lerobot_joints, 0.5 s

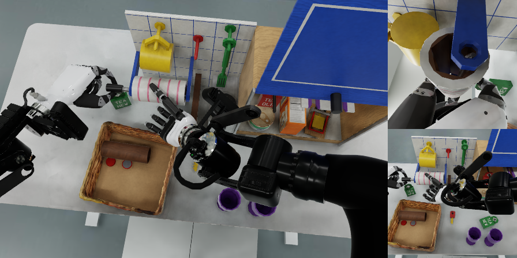R joints 94 2 -12 80 106 -25 24, 463 121 146, 71 70 5, 10 -3 -99, 55, tips -3 130 205, 0 187 210, -19 118 166, -41 124 160, -62 131 156. L joints -33 59 -33 -96 79 16 3, 463 218 130, 31 -71 -63, 91 3 41, 14, tips 13 125 199, 15 160 215, 27 115 170, 49 119 164, 70 124 158. Camera 176 0 757, 32 3 -95, 13 -99 1
{"right_j1.pos": 93.6, "right_j2.pos": 1.6, "right_j3.pos": -12.3, "right_j4.pos": 79.9, "right_j5.pos": 106.1, "right_j6.pos": -24.5, "right_j7.pos": 24.3, "right_grip.pos": 60, "right_thumb_x.pos": -3.3, "right_thumb_y.pos": 130.0, "right_thumb_z.pos": 205.2, "right_index_x.pos": -0.3, "right_index_y.pos": 186.8, "right_index_z.pos": 209.6, "right_middle_x.pos": -19.5, "right_middle_y.pos": 118.1, "right_middle_z.pos": 166.3, "right_ring_x.pos": -41.2, "right_ring_y.pos": 123.5, "right_ring_z.pos": 160.4, "right_little_x.pos": -62.5, "right_little_y.pos": 131.1, "right_little_z.pos": 156.0, "left_j1.pos": -32.9, "left_j2.pos": 58.9, "left_j3.pos": -32.9, "left_j4.pos": -95.9, "left_j5.pos": 79.1, "left_j6.pos": 15.6, "left_j7.pos": 2.6, "left_grip.pos": 15, "left_thumb_x.pos": 13.5, "left_thumb_y.pos": 125.3, "left_thumb_z.pos": 199.0, "left_index_x.pos": 14.6, "left_index_y.pos": 160.1, "left_index_z.pos": 215.1, "left_middle_x.pos": 26.9, "left_middle_y.pos": 115.3, "left_middle_z.pos": 169.8, "left_ring_x.pos": 48.7, "left_ring_y.pos": 119.5, "left_ring_z.pos": 163.8, "left_little_x.pos": 70.2, "left_little_y.pos": 124.4, "left_little_z.pos": 157.7}

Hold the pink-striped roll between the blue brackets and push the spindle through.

{"right_j1.pos": 93.6, "right_j2.pos": 1.6, "right_j3.pos": -12.3, "right_j4.pos": 79.9, "right_j5.pos": 106.0, "right_j6.pos": -24.5, "right_j7.pos": 24.3, "right_grip.pos": 13, "right_thumb_x.pos": -3.3, "right_thumb_y.pos": 129.6, "right_thumb_z.pos": 205.4, "right_index_x.pos": -0.3, "right_index_y.pos": 186.8, "right_index_z.pos": 209.6, "right_middle_x.pos": -19.5, "right_middle_y.pos": 118.0, "right_middle_z.pos": 166.2, "right_ring_x.pos": -41.2, "right_ring_y.pos": 123.5, "right_ring_z.pos": 160.3, "right_little_x.pos": -62.5, "right_little_y.pos": 131.1, "right_little_z.pos": 156.0, "left_j1.pos": -33.8, "left_j2.pos": 57.0, "left_j3.pos": -32.6, "left_j4.pos": -97.1, "left_j5.pos": 80.4, "left_j6.pos": 16.1, "left_j7.pos": 5.0, "left_grip.pos": 0, "left_thumb_x.pos": 13.4, "left_thumb_y.pos": 124.6, "left_thumb_z.pos": 199.3, "left_index_x.pos": 14.6, "left_index_y.pos": 160.4, "left_index_z.pos": 215.1, "left_middle_x.pos": 26.9, "left_middle_y.pos": 115.3, "left_middle_z.pos": 169.8, "left_ring_x.pos": 48.7, "left_ring_y.pos": 119.5, "left_ring_z.pos": 163.8, "left_little_x.pos": 70.2, "left_little_y.pos": 124.4, "left_little_z.pos": 157.7}
